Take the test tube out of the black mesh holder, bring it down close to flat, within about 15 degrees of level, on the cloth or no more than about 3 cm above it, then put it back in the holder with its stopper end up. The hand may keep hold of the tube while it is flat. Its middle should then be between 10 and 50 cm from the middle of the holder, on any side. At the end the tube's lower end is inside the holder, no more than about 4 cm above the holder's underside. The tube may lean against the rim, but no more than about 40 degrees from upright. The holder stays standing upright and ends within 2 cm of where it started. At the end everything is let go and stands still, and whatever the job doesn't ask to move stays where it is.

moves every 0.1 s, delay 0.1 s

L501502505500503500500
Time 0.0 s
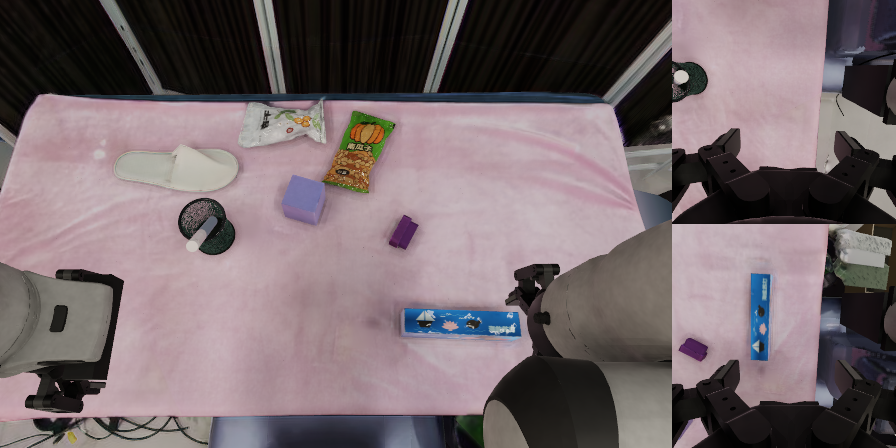C569 R551638267500600500502500400085e553554149 L425638265498600500502500400085e429554147

L502503510499507499500
L503506520498513498500
L504508526498516498500
L504509529498517498500
L504508527498518498500
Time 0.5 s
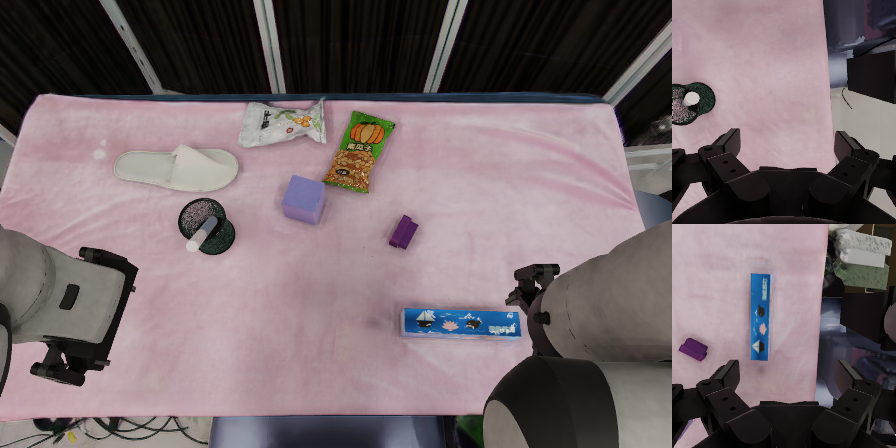C569 R551638267500600500502500400085e553554149 L427641273500600498482498402085e427550157

L503507527498518498500
L503507527498518497500
L504508527498518497500
L505508527498518497500
L505508527498518498500
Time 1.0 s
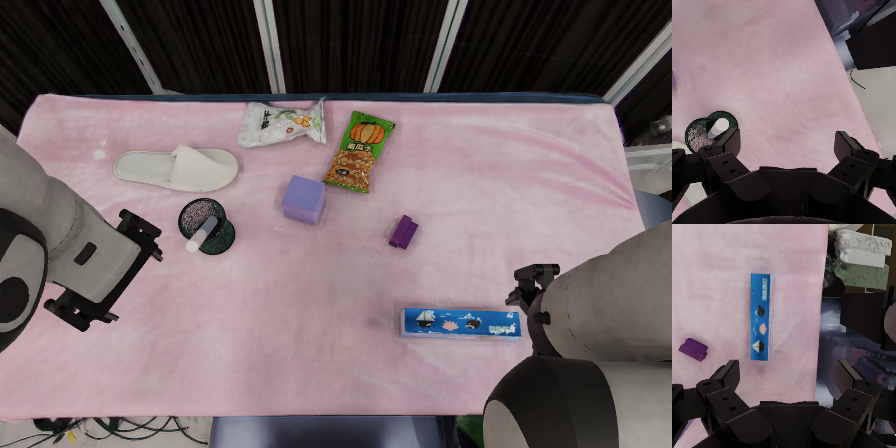C569 R551638267500600500502500400085e553554149 L428645286503600494450496414085e425546175

L506508527498518498500
L505508527498518497500
L504508526498518497500
L504509526498518497500
L505509527498518497500
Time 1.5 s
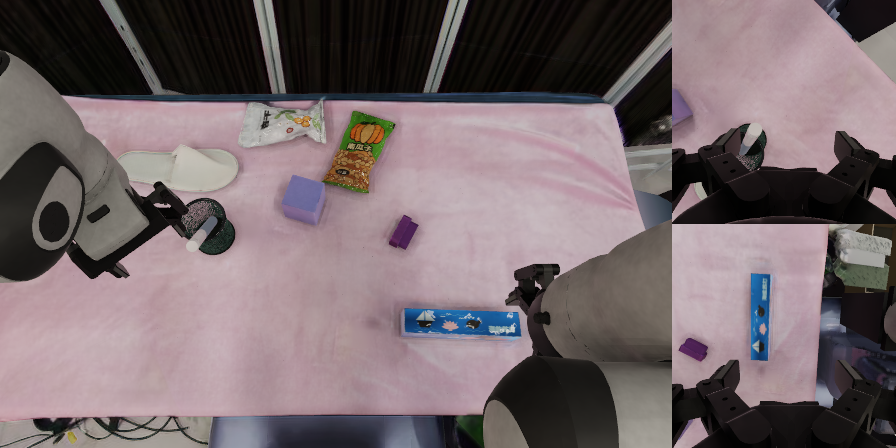C569 R551638267500600500502500400085e553554149 L430650299504599490423497436085e426547192

L505511527498518497500
L505512527498518498500
L505514524498516498500
L505514519498513498500
L503512514498511498500
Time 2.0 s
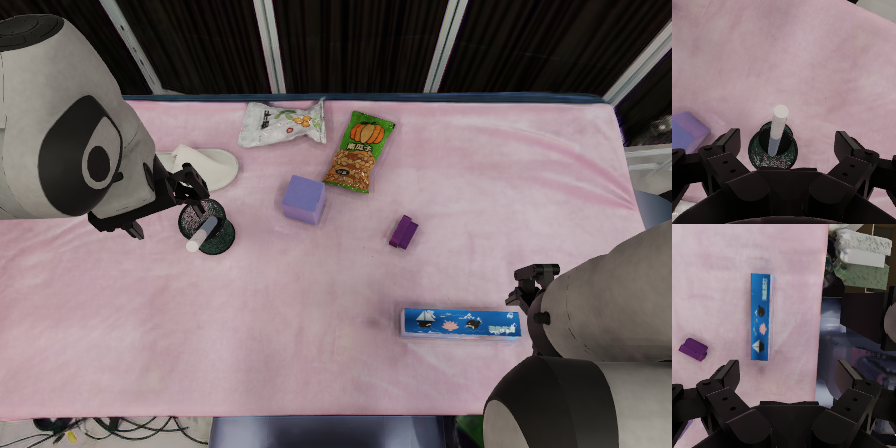C569 R551638267500600500502500400085e553554149 L432656312504599486407498463085e429550208

L502507509499507499500
L502506507499504499500
L502508505499504499500
L502509504499503499500
L502508504500503499500
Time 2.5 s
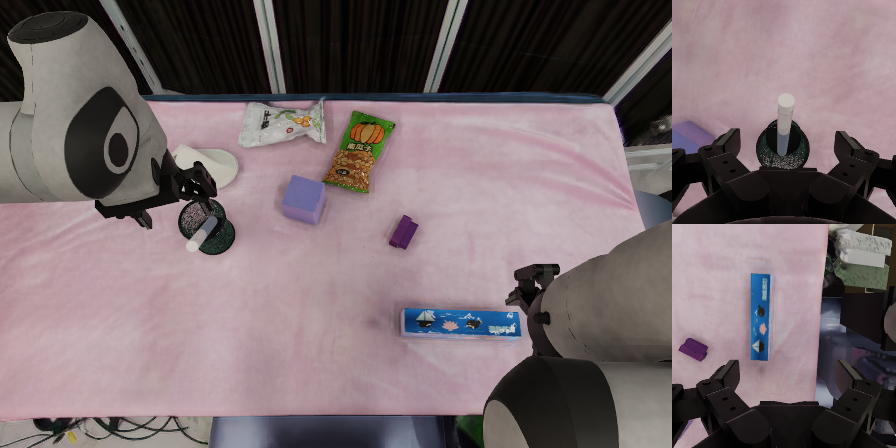C569 R551638267500600500502500400085e553554149 L433661316504599483403499474085e430553215

L502506504500503499500
L501507504500503500500
L501508505500503500500
L501505504
L500502502
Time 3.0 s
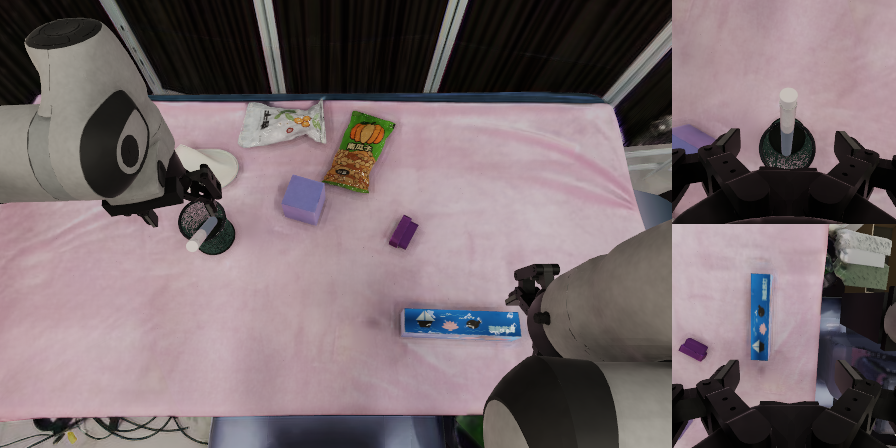C569 R551638267500600500502500400085e553554149 L434664317503599483402500479085e431554218

hold
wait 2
L500509497500500500492
L500518495499500500492
L501526493500500500474
L501523494500499499480
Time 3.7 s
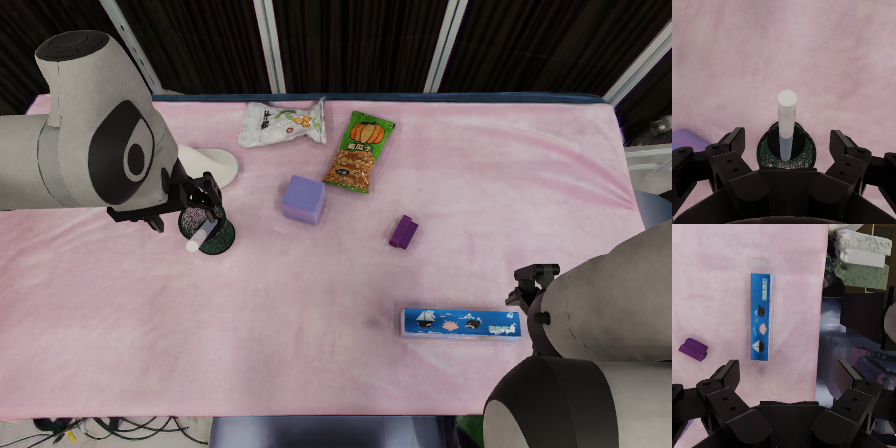C569 R551638267500600500502500400085e553554149 L434669316503598482402499479075e431554219

L501518495500499499484
L500513496500500499493
L502508499
L502507498500500500478
L501507499500499500479
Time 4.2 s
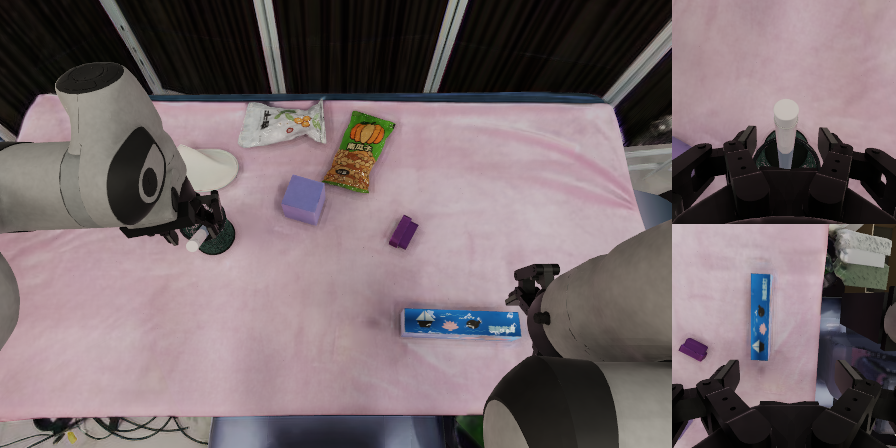C569 R551638267500600500502500400085e553554149 L434677314504598482402500479055e431556221

L501509498500499500483
L501509499501500500492
L501507499
L501506499
L501505499500500499464
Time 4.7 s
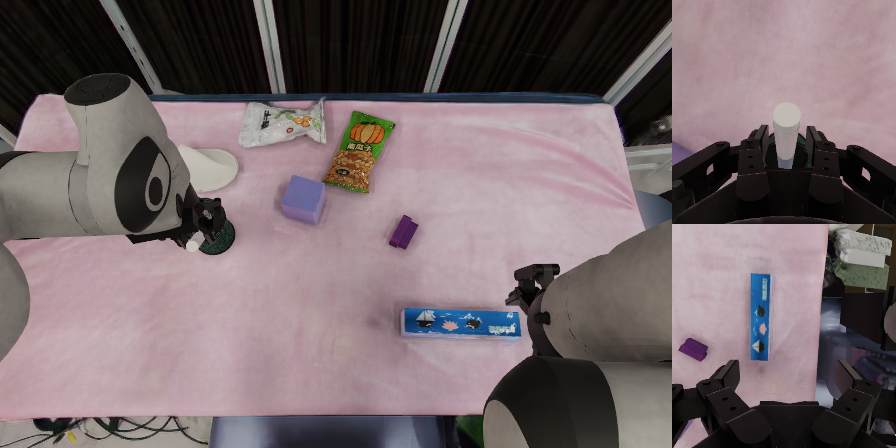C569 R551638267500600500502500400085e553554149 L434680314503598483402500479036e431556222

L501504500500500499464
L501502500500500500467
L501501500500500500478
L501501500500500500481
L500501500500499500481
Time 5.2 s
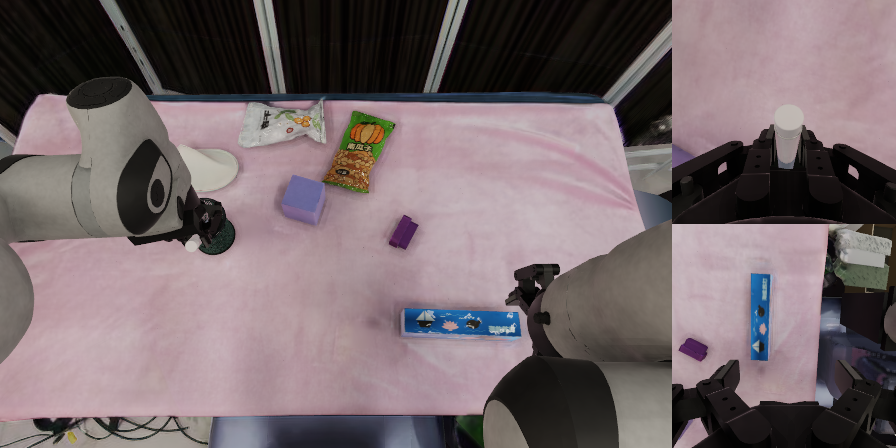C569 R551638267500600500502500400085e553554149 L434681313504598482402500479019e431556222

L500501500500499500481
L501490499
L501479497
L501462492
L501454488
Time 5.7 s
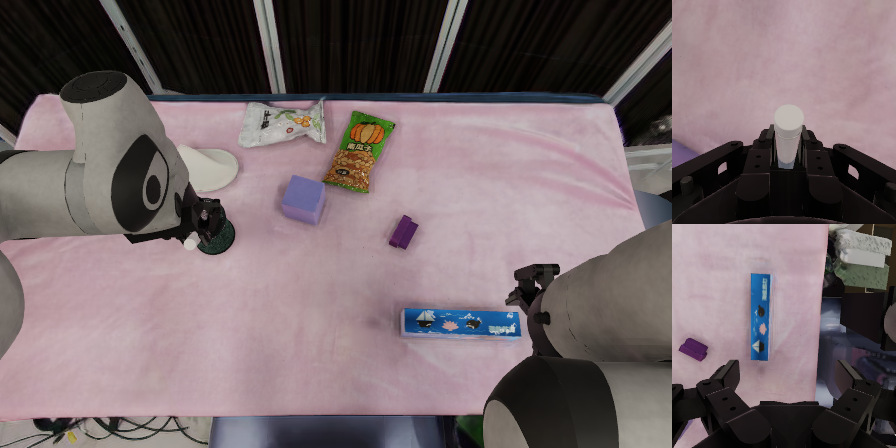C569 R551638267500600500502500400085e553554149 L435676313504598483402500479019e431555219

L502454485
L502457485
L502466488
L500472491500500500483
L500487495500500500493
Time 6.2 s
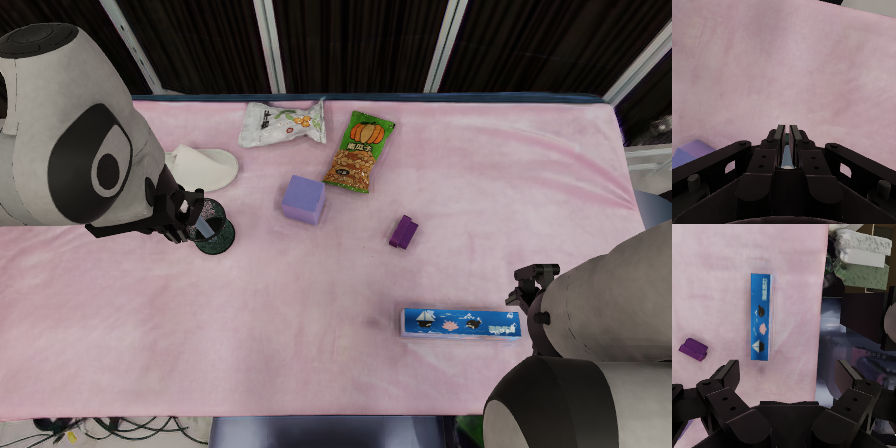C569 R551638267500600500502500400085e553554149 L436655307504598483402501479004e429549206

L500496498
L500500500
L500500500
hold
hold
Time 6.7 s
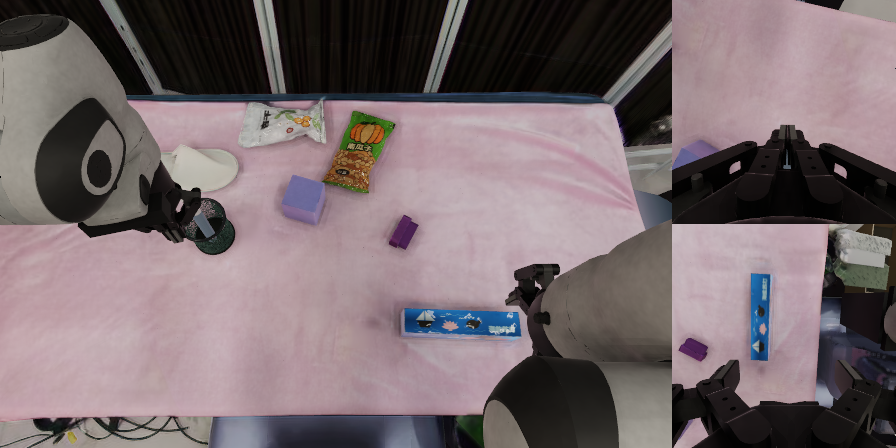C569 R551638267500600500502500400085e553554149 L436653306505598483402501479001e429549204

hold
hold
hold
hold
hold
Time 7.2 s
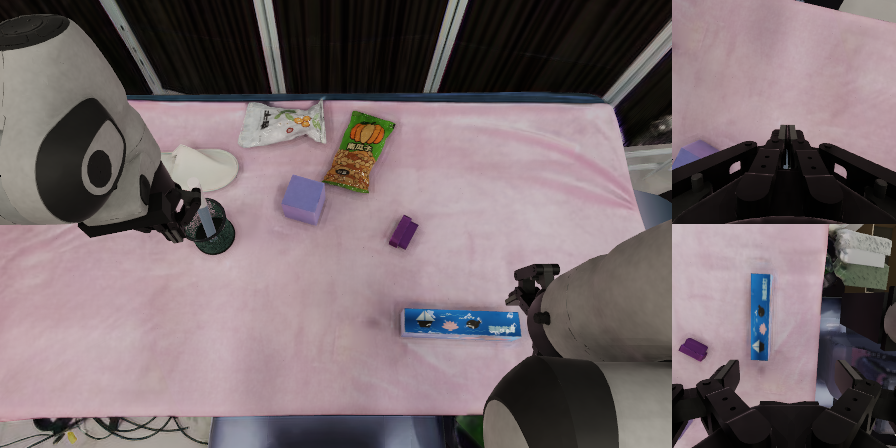C569 R551638267500600500502500400085e553554149 L436653306504598483402501479001e429549204

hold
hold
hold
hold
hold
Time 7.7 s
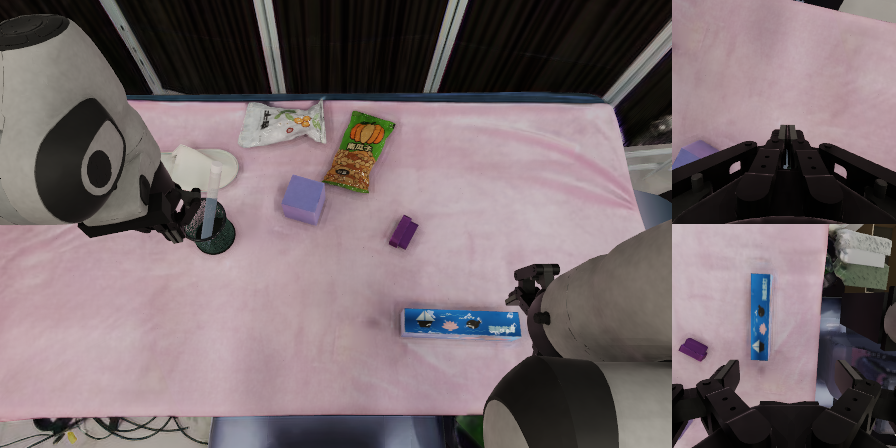C569 R551638267500600500502500400085e553554149 L436653306504598483402501479001e429549204

L500500502500497500514
L500500503500494500500
L500501507500488499506
L501502510500484499500
L501502512500482499500
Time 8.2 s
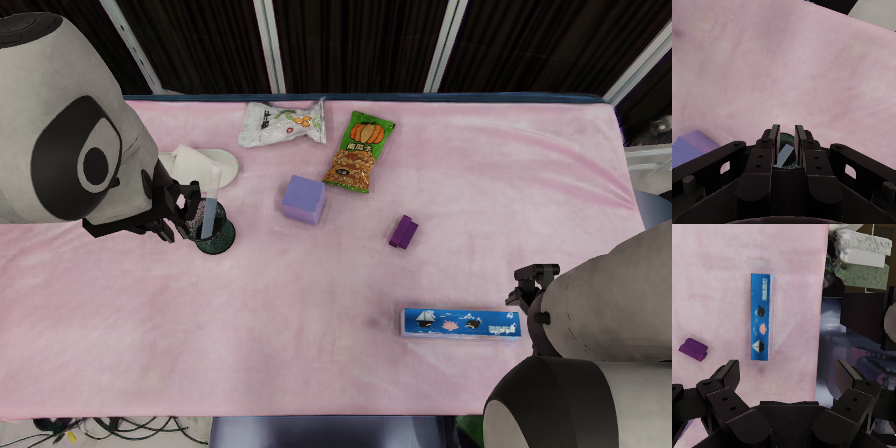C569 R551638267500600500502500400085e553554149 L436653308506598484406500466013e429549205

L502501511500482500506
L502501510500482500512
L501502510500481499510
L501502511500481499509
L500501511500481499505
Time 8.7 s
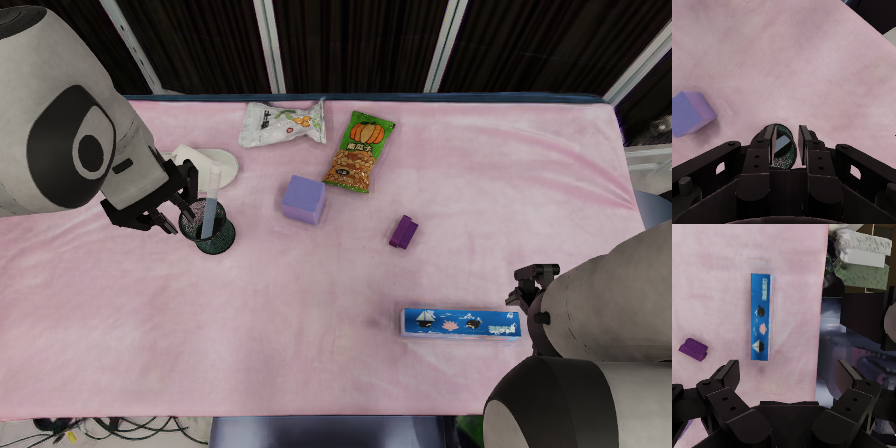C569 R551638267500600500502500400085e553554149 L436653312512598487423500436022e429550207

L501501510500482500510
L501502510500482500505
L501502509500481500510
L501501510500481499505
L501501509500482499509
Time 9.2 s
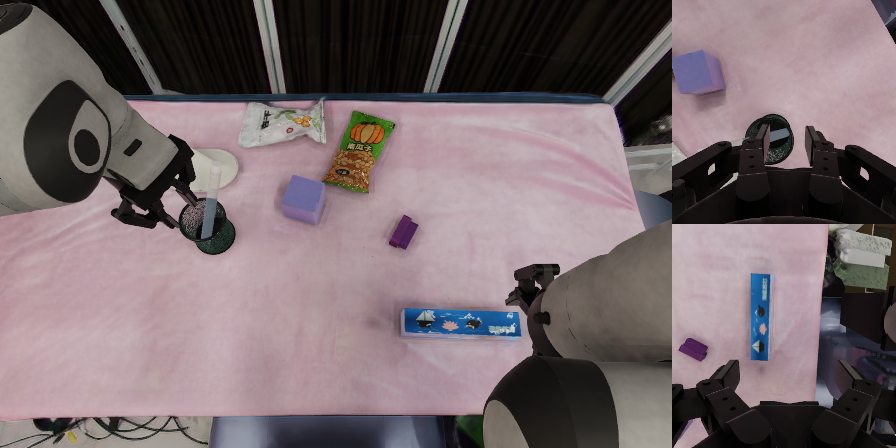C569 R551638267500600500502500400085e553554149 L436654317515598491451500413035e429550209

L501502510500482499505
L501502510500481500509
L501502510500481500505
L501501509500482500509
L501502509501482499505
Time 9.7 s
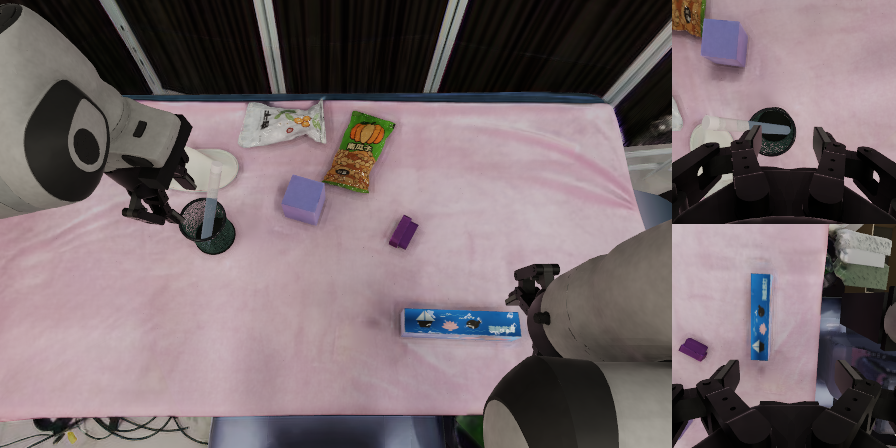C569 R551638267500600500502500400085e553554149 L436654321517598497483500401048e429551210

L501502509501481500509
L501503509500481500505
L501502509500482500508
L500502510500482500505
L500503510500481500509
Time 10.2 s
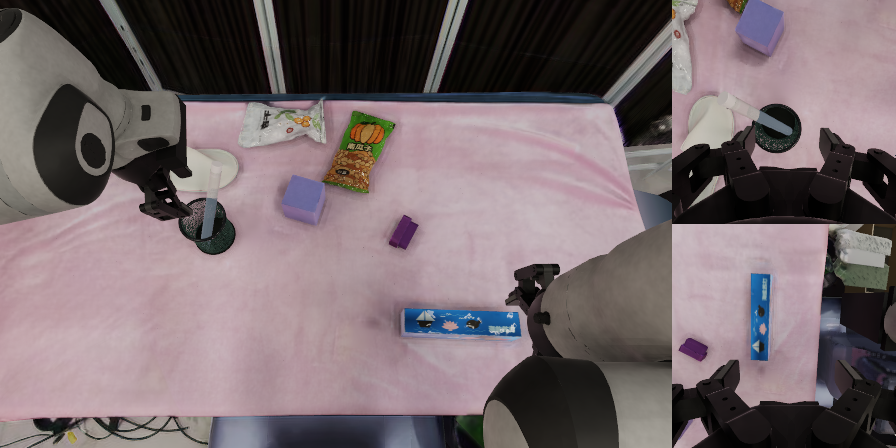C569 R551638267500600500502500400085e553554149 L436655325517598503518500402061e429551210

L501503510500481500505
L501503511500482500509
L500504511500482500505
L500504511500481500509
L500505511500481500505
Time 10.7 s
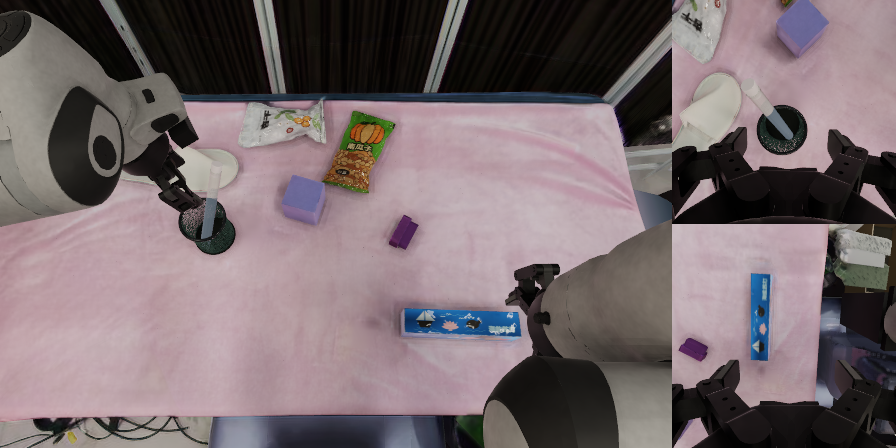C569 R551638267500600500502500400085e553554149 L436656329515598508551499414074e430552212

L500506511500482500509
L500507512500482501505
L501509512500484501505
L501510510500488501500
L500509508500490500500
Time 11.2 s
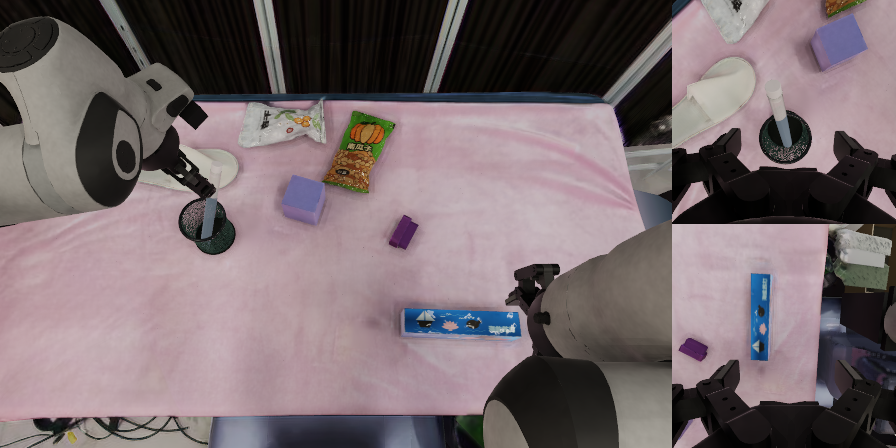C569 R551638267500600500502500400085e553554149 L436659334512599513576500435084e431553216

L499507506500492500500
L500506505501494500500
L500507505500494500500
L500508505500494500500
L500507505500495500500
